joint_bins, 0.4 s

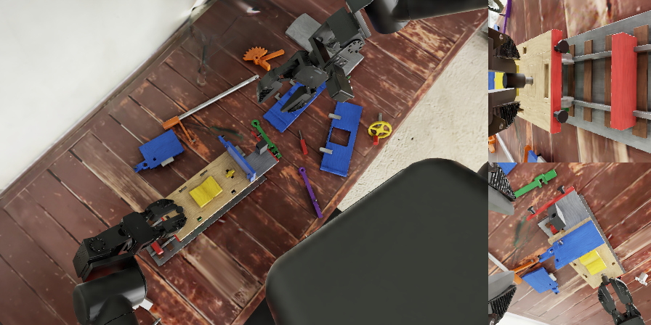R joints -72 -80 105 -96 18 -36 15, 363 -264 207, 21 64 -74, 59 53 61, 69. L joints -16 26 -26 -79 163 1 76, 380 92 104, -12 -69 -71, 99 -16 -1, 19. Camera 180 48 953, 18 -20 -96, -75 -66 0

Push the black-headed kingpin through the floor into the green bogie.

128 128 128 128 128 128 128 217 126 126 126 137 127 134 125 0
